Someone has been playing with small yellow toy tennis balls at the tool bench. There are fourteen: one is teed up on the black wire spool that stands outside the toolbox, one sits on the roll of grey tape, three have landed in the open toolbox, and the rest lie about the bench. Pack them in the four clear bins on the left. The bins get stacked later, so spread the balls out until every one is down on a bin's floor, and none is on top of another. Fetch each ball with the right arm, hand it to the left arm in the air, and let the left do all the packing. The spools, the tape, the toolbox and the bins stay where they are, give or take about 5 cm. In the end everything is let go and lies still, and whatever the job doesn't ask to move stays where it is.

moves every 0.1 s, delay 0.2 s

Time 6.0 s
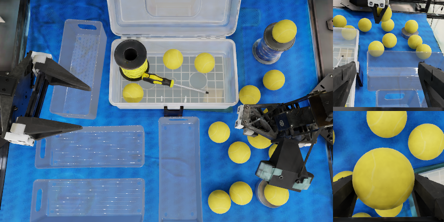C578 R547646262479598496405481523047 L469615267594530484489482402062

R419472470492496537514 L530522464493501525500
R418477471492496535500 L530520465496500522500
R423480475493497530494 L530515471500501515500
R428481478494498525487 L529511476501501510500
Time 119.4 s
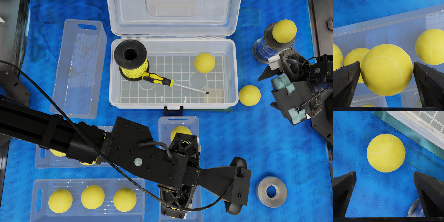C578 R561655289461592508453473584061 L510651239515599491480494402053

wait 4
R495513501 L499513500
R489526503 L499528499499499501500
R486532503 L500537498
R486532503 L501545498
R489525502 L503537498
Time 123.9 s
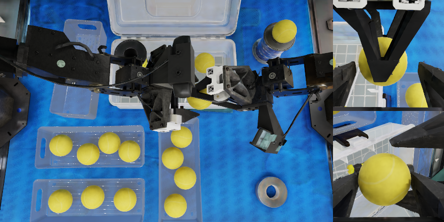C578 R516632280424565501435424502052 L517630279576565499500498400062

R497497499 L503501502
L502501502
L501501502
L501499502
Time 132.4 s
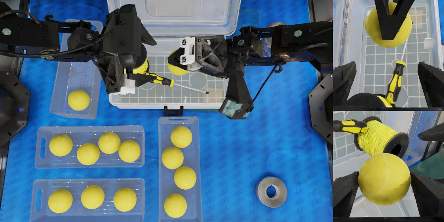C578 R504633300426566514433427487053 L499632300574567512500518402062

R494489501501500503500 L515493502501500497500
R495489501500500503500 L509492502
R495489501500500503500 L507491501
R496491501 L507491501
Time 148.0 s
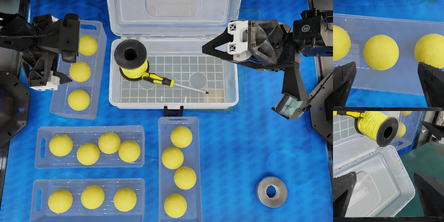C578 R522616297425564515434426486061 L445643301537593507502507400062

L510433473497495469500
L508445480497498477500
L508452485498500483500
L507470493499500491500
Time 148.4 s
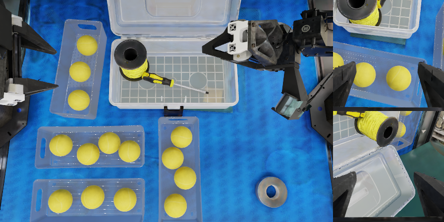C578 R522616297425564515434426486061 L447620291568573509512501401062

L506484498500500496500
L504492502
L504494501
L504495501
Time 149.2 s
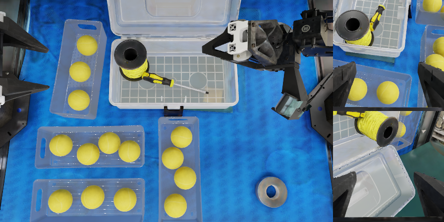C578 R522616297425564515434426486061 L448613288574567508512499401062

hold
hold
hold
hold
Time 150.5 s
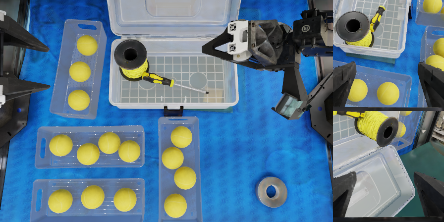C578 R522616297425564515434426486061 L448613289574567508512499401062

done
